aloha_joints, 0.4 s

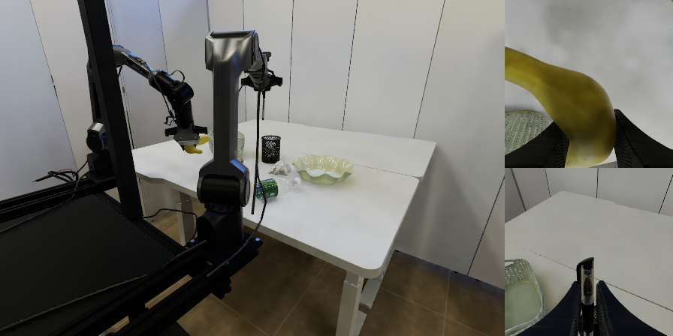R joints 29 104 -88 0 12 -1, 476 -22 310, 79 48 -38, 52 -85 1, 10. L joints -60 98 -60 31 69 55, 224 130 109, 30 36 -88, -77 63 0, 32. Camera -314 -659 376, 70 62 -36, 66 -75 -1
[-1.049, 1.704, -1.041, 0.537, 1.211, 0.965, 0.32, 0.510, 1.809, -1.538, -0.003, 0.216, -0.017, 0.10]

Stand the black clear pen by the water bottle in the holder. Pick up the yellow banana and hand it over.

[-1.049, 1.704, -1.041, 0.537, 1.211, 0.965, 0.00, 0.487, 2.150, -1.554, 0.053, -0.339, -0.056, 0.00]
